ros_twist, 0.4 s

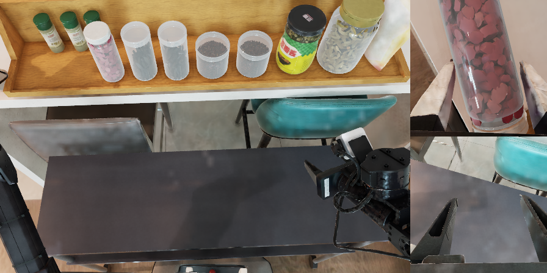R 278 -215 135, 75 32 -58, 39 -92 -1, 68. L 531 615 61, 49 56 -67, 86 -40 31, 62. Camera 6 15 776, 45 1 -89, 2 -100 -1

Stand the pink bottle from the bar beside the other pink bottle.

right_twist: {linear: {x: 0.000, y: 0.000, z: 0.000}, angular: {x: 0.00, y: 0.00, z: 0.00}}
right_gripper: {position: 0.069}
left_twist: {linear: {x: -0.185, y: 0.002, z: 0.010}, angular: {x: -0.27, y: 0.37, z: -0.27}}
left_gripper: {position: 0.021}
